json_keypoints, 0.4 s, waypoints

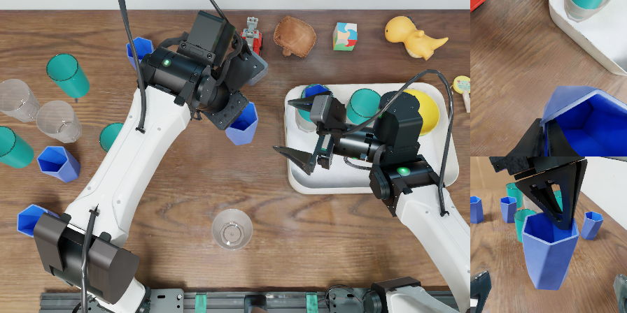R 310 -49 260, 33 92 -22, 94 -32 7, 87. L 359 51 244, 27 -33 -91, -74 -67 3, 5. Camera 35 51 906, 32 -1 -95, -1 -100 1
{"right": {"points": [269.9, -159.0, 286.9, 258.9, -31.6, 256.4, 360.2, -66.1, 264.2]}, "left": {"points": [327.4, 90.7, 353.0, 350.2, 42.8, 244.6, 368.8, 59.7, 244.0]}}

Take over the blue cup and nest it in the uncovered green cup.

{"right": {"points": [265.9, -148.7, 292.8, 254.7, -21.2, 262.7, 356.2, -55.9, 270.0]}, "left": {"points": [315.9, 81.0, 364.8, 343.2, 33.4, 257.6, 358.0, 46.8, 257.3]}}
